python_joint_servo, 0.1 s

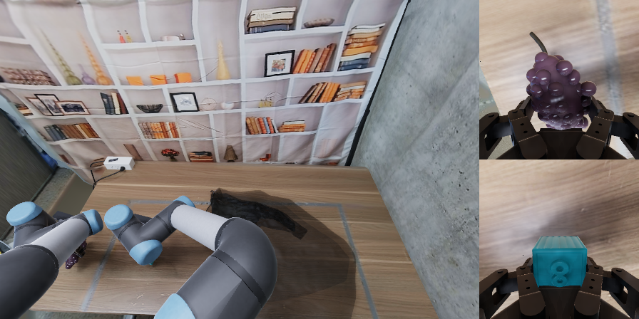R joints -132 -63 99 -126 -90 63, 307 291 69, 0 -1 -100, -27 -96 1, 51. L joints -151 -82 126 -134 -90 46, 320 579 71, 0 0 -100, -29 -96 0, 66. Camera -43 -66 966, 69 -1 -72, -1 -100 0
right.servo_j([-2.308, -1.104, 1.733, -2.192, -1.568, 1.108])
right.gripper.move(0.051)
left.servo_j([-2.640, -1.438, 2.202, -2.336, -1.571, 0.801])
left.gripper.move(0.066)

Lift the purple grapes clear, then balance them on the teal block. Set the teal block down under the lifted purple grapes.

right.servo_j([-2.234, -1.051, 1.725, -2.241, -1.566, 1.181])
left.servo_j([-2.583, -1.381, 2.132, -2.323, -1.571, 0.858])
left.gripper.move(0.026)
